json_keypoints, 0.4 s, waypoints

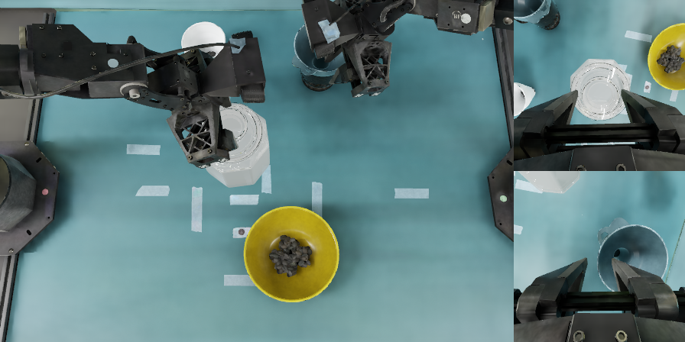R 200 -105 107, 0 38 -93, 97 22 9, 34. L 81 57 161, 8 -40 -91, -98 -19 0, 62. Camera -168 -15 779, 28 5 -96, 2 -100 -4
{"right": {"points": [199.7, -150.8, 218.0, 173.3, -111.1, 104.6, 226.0, -99.4, 109.4]}, "left": {"points": [71.5, 104.9, 270.7, 40.7, 49.2, 161.0, 121.6, 65.0, 161.2]}}

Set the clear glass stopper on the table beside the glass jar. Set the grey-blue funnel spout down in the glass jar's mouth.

{"right": {"points": [198.7, -150.5, 215.3, 172.1, -111.5, 101.7, 224.6, -100.0, 106.2]}, "left": {"points": [72.1, 105.0, 268.1, 41.1, 50.0, 158.1, 121.9, 65.9, 158.2]}}
